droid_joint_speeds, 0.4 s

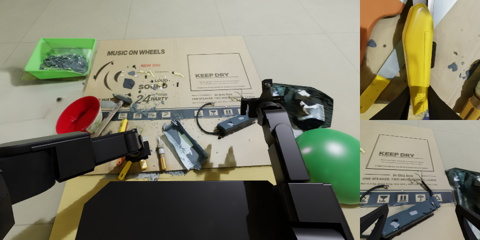R joints -6 9 0 -85 1 -1 34, 608 -282 238, 83 -12 -54, -4 -99 17, 99. L joints 34 -26 -86 64 104 46 -30, 438 204 30, -5 -2 -100, 28 -96 0, 23. Torso joints 327. Base. Camera 218 25 757, 50 0 -86, 0 -100 -1

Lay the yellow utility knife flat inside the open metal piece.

[0.00, 0.00, 0.00, 0.00, 0.00, 0.00, 0.00, 0.01, 0.00, -0.06, 0.00, 0.24, 0.00, 0.23, 0.00, 0.86, 0.000, 0.000, 0.000, 0.000]
